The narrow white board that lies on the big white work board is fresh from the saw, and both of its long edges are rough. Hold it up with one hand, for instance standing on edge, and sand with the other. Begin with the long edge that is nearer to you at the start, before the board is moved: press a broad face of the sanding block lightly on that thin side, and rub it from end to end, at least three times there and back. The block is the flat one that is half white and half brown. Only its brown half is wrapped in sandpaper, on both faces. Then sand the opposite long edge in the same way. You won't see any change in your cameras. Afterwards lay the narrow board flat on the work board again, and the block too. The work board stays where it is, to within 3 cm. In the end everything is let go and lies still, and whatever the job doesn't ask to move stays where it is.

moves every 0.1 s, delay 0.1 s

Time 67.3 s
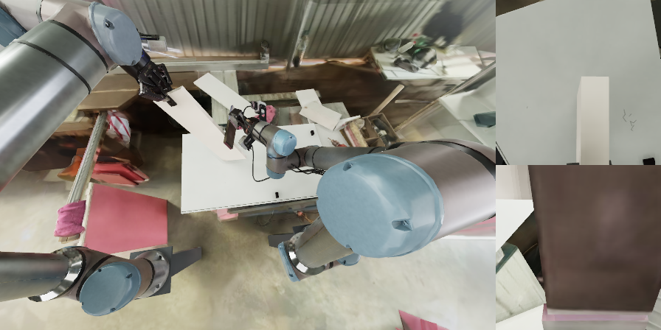C565 R499640373446544572446416510060 L448599353545589492517500599016

R560596485501502500490
R545573488
R533555491501502499490
R521535494
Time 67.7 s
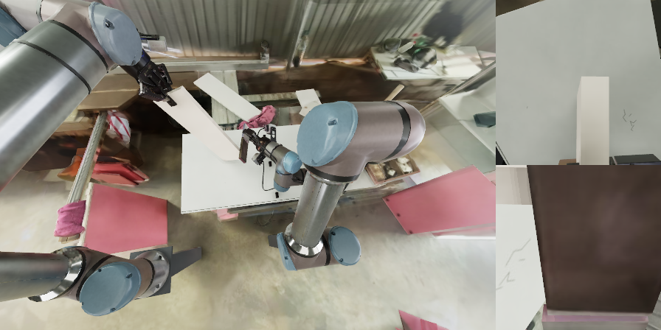C565 R513664370447543573446416510061 L448599353545589492517500599016

R512521496
R507511497
R503505498
R502503499
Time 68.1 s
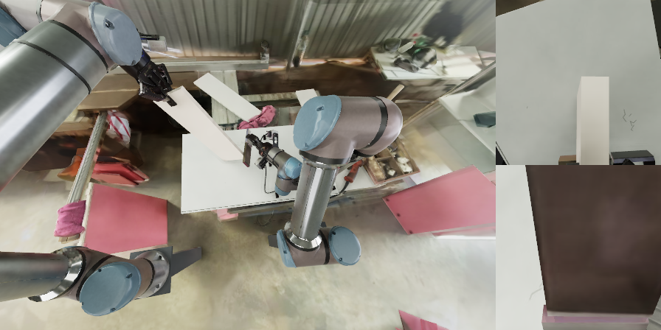C565 R517671369448543574446417510061 L448599353545589492517500599016

hold
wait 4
R503497499 L500499500
R507495499 L501497500499499500490
R516491499 L501495499493489501490
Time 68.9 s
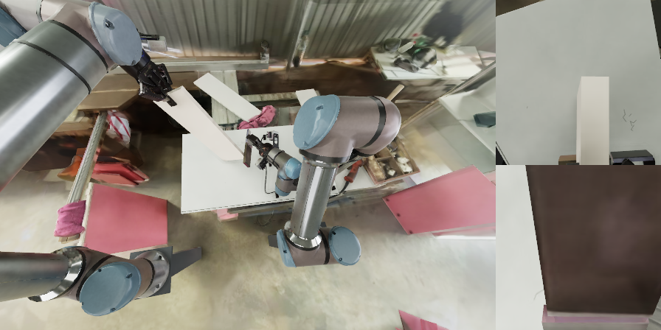C565 R518671368448543574446417510061 L448599353545589492517500599016

R524486500500499498490 L501493499487479502490
R534487503500499493490 L501493500476461503490
R542489506500498488490 L501495500467447505490
R547495510501497480490 L498496500459435503490
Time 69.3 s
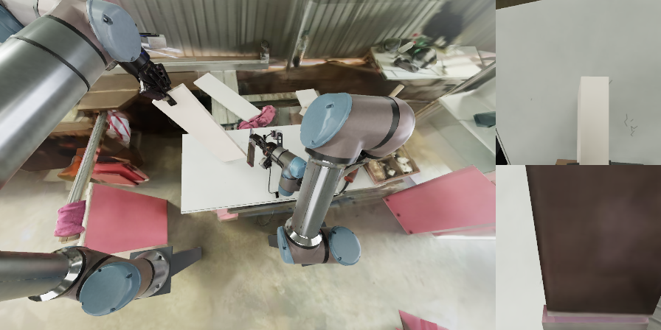C565 R523669368449544574444418510061 L448598353545589490501510599016

R550501514501496474490 L495497500453428502490
R552507517501495469490 L491510501449428498490
R553511519501494466490 L487523501447429494490
R554512520501494464490 L482544502449438487490
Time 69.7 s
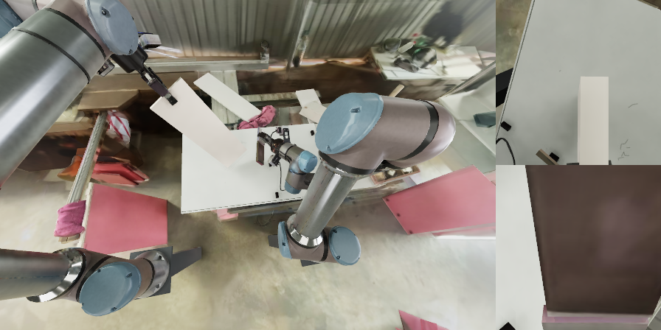C565 R534669371456553572429430508061 L447598353550585485449543575016

R554513522501493463490 L478563502452447482490
R554513522501493462490 L475575503462461477490
R554513523501493462490 L472582503471473473490
R554513523501494462490 L471587502481483471490
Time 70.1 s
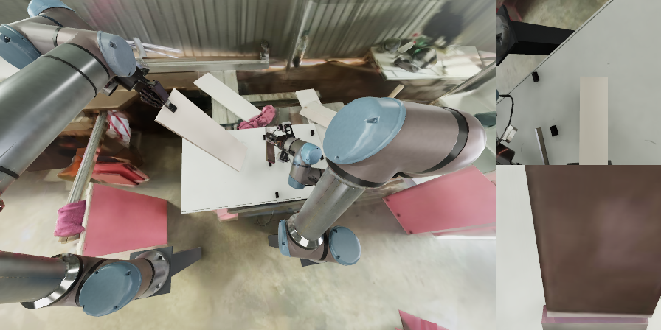C565 R547673376470564571411455503061 L443611353568570481434571524016

R554512523501494462490 L470591502488489469490
R550514521501495466490 L469596502492492468490
R545515519501495469490 L469600503495494468490
R535520514500496476490 L469601502496495469490
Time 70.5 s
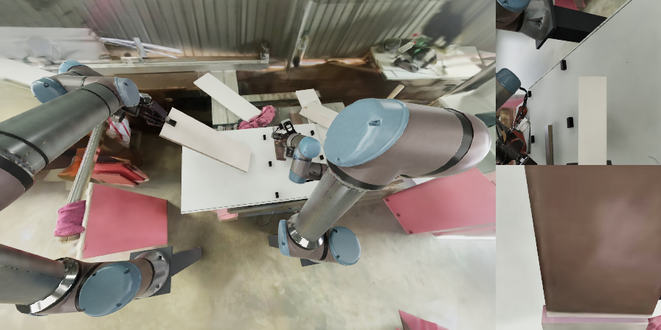C565 R560676381488570570401484498061 L436633354585548481452587506016

R526523511500497482490 L470601502497495470490
R516523507500498488490 L472597502498495472490
R509523504500499493490 L474592503498496474490
R504520502500499496490 L477586503499496477490
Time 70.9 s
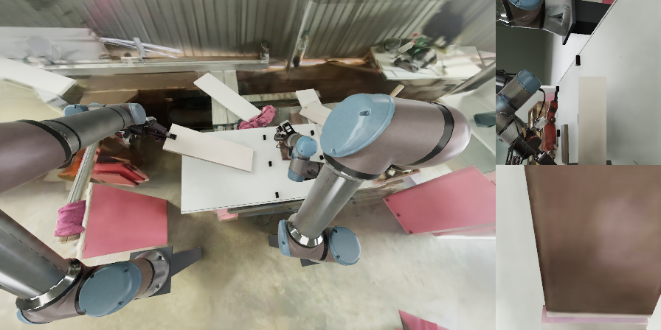C565 R567682384498572570400501496061 L429657354595525483475597502016

R502516502 L479582503499497480490
R500511501 L482572502499497483490
R500508501 L485563502500497486490
R500504501501500500527 L489548501500498490490
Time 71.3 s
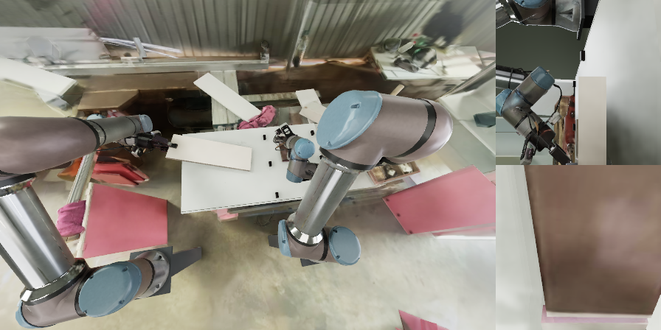C565 R568686384499572569400503495061 L424676355599508485492600501016

R500502501501500500527 L491536501500498492490
R500500501501500500527 L494524501500499495527
R500500501500500500527 L496514501500499497527
R500493501500500500525 L497508501500500499527
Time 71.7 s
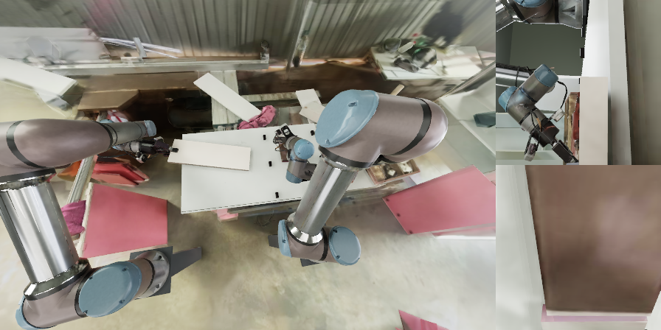C565 R568687384499571570400503495069 L422686355599500486500600500016

R500486500500500500510 L498505501500500499527
R500468501 L492503501500500500520
R500451501 L487501501
R500439500 L475500501
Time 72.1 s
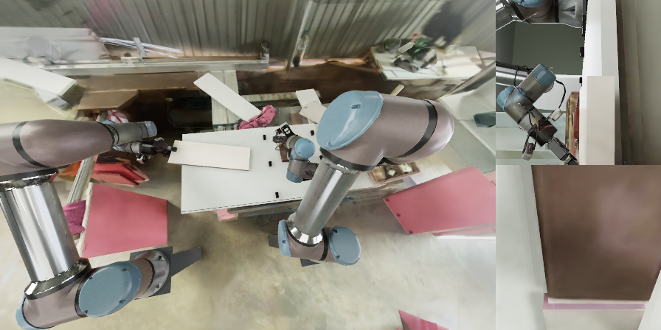C565 R568684384499572570400503495087 L422687355599500486500600501043

R500431500 L466499501
R500437500 L463492502
R500446500 L463485502
R500462500 L471480501
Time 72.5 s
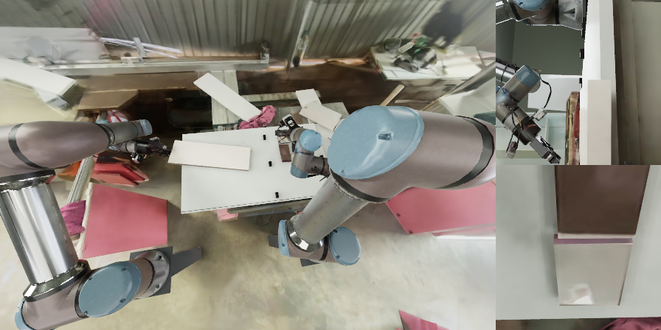C565 R568670384499572570400503495087 L415686355599500486500600501043

R500476500 L479478501
R500486500 L487482500
R500492501 L493485501
R500495501 L496491501
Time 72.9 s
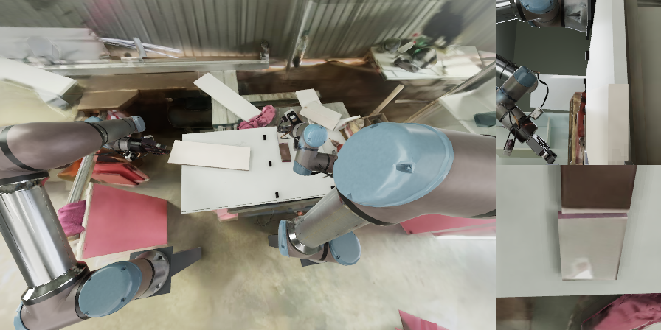C565 R568663384499572570400503495087 L410682355599500486500600500043

R500496501 L497494501
R500497501 L498496501
R500497501 L498497501
R500497501 L498498501
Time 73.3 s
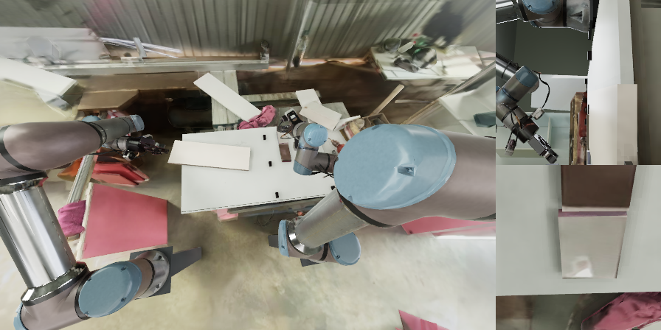C565 R568662384499572570400503495087 L409681355599500486500600500043

R500497501 L499498501
R500497501 L499498500
R500498501
hold
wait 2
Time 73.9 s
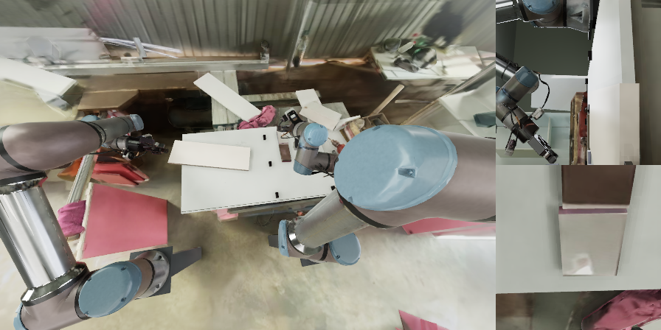C565 R568662384499571570400503495087 L409680356599500486500600500043

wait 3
L505501501
L510501501
L522501502
L534500502
L542500501
L548500499
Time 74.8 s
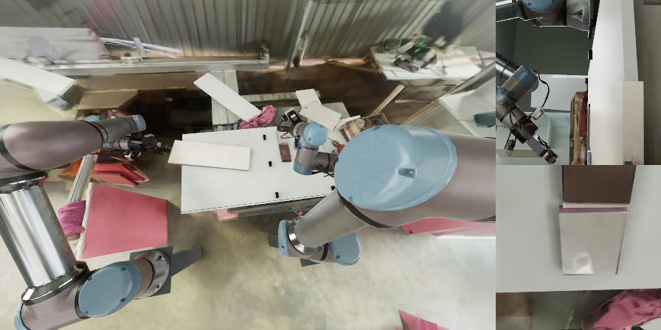C565 R568662384499571570400504495087 L413680356599500486500600500043

L551500498
L552500497
L545500497
L539500498
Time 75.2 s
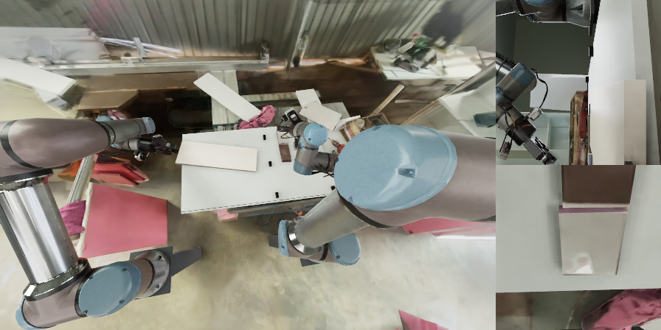C565 R568662384499571570400503495087 L424680355599500486500600500043

L523499499
L509498500
L491491501500500500540
L477485502500500500540
